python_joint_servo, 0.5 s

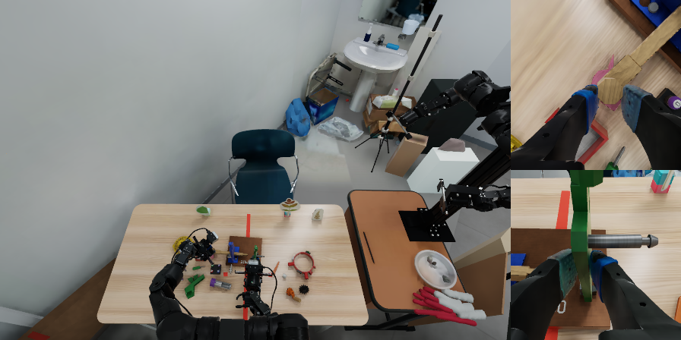R joints 2 1 -39 64 23 -38 20, 343 -59 99, 96 -8 -25, -8 -100 2, 8. L joints -50 -31 69 41 -44 -35 26, 391 152 62, 31 -38 -87, -78 -63 0, 18. Camera -68 -62 1273, 62 0 -78, -1 -100 -1
right.servo_j([0.041, 0.022, -0.679, 1.114, 0.408, -0.657, 0.344])
right.gripper.move(0.008)
left.servo_j([-0.867, -0.537, 1.205, 0.713, -0.767, -0.617, 0.447])
left.gripper.move(0.018)

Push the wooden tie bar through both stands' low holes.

right.gripper.move(0.000)
left.servo_j([-0.855, -0.520, 1.202, 0.751, -0.782, -0.578, 0.473])
left.gripper.move(0.000)
